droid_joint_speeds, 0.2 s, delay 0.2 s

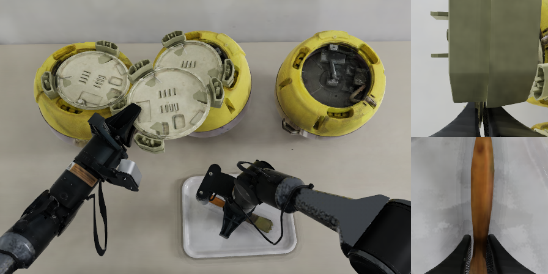R joints 48 103 -54 7 38 -22, 212 -45 36, 3 13 -99, 90 -44 -3, 14. L joints -14 68 -23 27 -45 69, 324 148 290, 85 -52 0, 0 1 -100, 4. Camera -3 -11 863, 44 4 -90, 2 -100 -4

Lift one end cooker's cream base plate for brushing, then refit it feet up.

[0.00, 0.01, 0.01, 0.00, -0.01, 0.00, 1.00, 0.00, 0.00, 0.00, 0.00, 0.00, 0.00, 1.00]
